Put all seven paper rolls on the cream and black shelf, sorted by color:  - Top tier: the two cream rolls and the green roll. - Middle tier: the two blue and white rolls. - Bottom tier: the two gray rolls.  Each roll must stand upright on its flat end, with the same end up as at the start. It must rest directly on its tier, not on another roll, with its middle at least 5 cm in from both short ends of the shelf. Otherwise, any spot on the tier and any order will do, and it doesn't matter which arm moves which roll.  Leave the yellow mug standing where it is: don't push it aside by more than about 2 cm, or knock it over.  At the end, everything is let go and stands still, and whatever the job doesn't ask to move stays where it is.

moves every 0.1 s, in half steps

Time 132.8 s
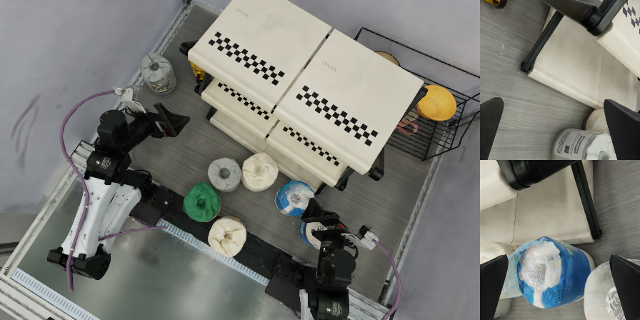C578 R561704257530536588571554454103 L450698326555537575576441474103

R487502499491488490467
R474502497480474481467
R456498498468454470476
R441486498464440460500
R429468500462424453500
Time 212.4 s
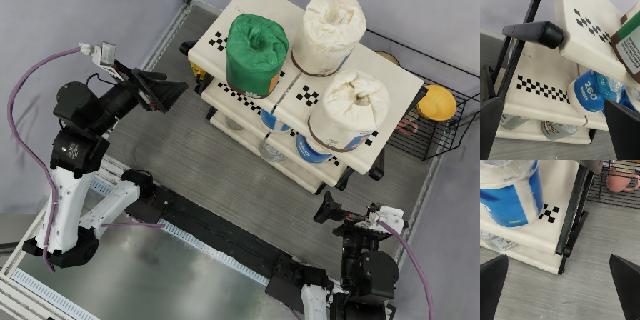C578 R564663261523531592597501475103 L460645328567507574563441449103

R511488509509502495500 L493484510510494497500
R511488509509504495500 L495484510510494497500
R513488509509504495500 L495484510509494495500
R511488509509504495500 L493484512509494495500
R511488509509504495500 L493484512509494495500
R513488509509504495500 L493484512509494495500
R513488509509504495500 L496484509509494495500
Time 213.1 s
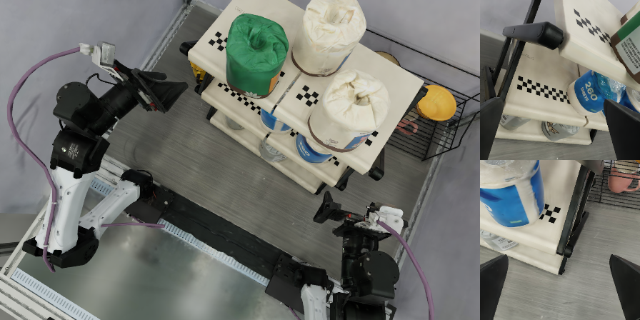C578 R563663262523531593597501476103 L460645329567507574563442448103

R513488509509504495500 L496484509509494495500
R513488509509506495500 L495486510509494495500
R513488509509506495500 L493486510509494495500
R510488507507504496500 L495486512507494496500
R510490505507504496500 L495484512507494496500
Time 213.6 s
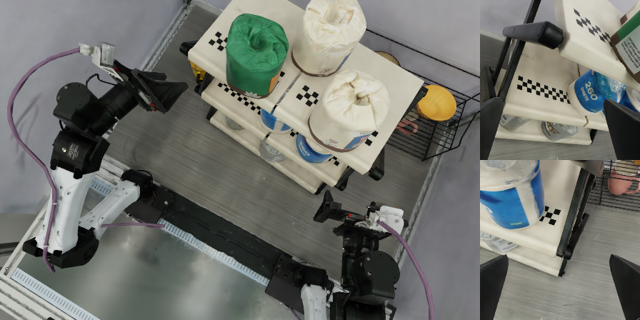C578 R563663262522530593597501476103 L460645328567507574563442448103

R510490505507504496500 L495484512507494496500
R510490505507504496500 L493484512509492495500
R510490505507504496500 L493484512509492495500
R509492504505504496500 L493484512507492496500
R509492504505504496500 L495484512507494496500
R509492504505504496500 L495484512507494496500
R509492504505504496500 L495484510507494496500
R509492504505504496500 L495484512507494496500
R509492504505504496500 L495484512507494496500
R509494504506504498500 L493484512507494496500
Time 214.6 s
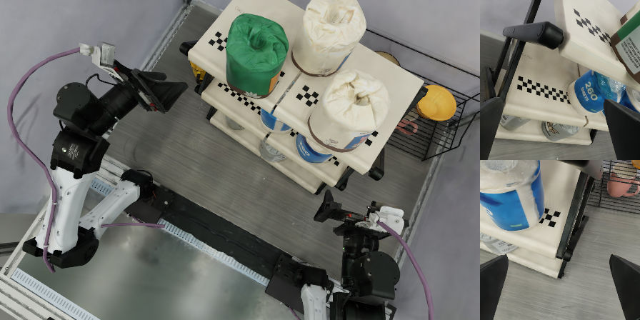C578 R564662262523528593597500476103 L460645328567507574563442448103

R509496504504504499500 L493484512507494496500
R507498502 L493484512507492496500
R502498501 L496484509507494496500
L496484509507494496500
L495484512507494496500
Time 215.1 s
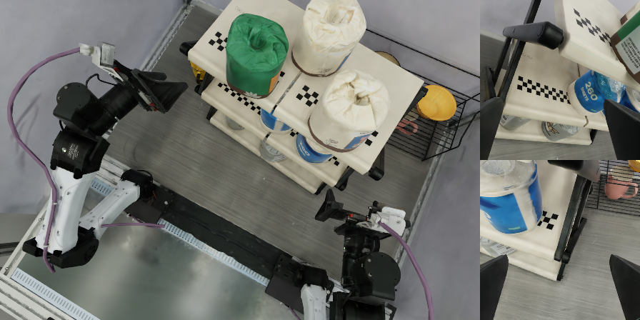C578 R564662263524527593597500475103 L460645328567507574563442448103

L495484512507494496500
L495484512507494496500
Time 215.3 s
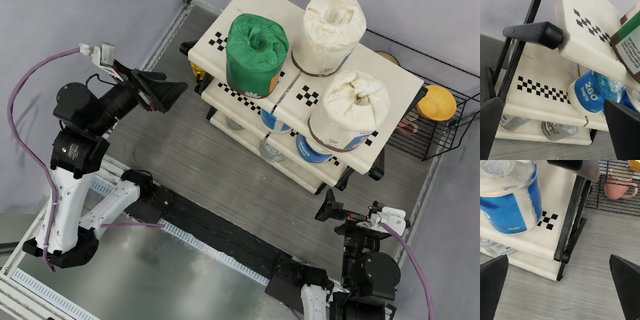C578 R564662263524527593597500475103 L460645328567507574563442448103

done
